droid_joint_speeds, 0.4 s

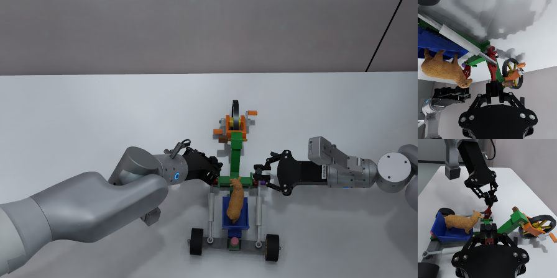R joints 82 37 -122 -67 81 -31 44, 489 -23 122, 10 96 -25, 99 -8 10, 13. L joints -99 45 116 -97 79 -28 -2, 507 74 124, 40 -52 -76, 73 68 -9, 13. Camera 110 81 1052, 44 0 -90, 1 -100 0

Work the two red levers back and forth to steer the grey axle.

[-0.01, -0.04, 0.02, 0.08, 0.11, 0.09, 0.12, 0.84, 0.02, 0.07, 0.02, -0.14, 0.09, 0.13, -0.12, 0.85]
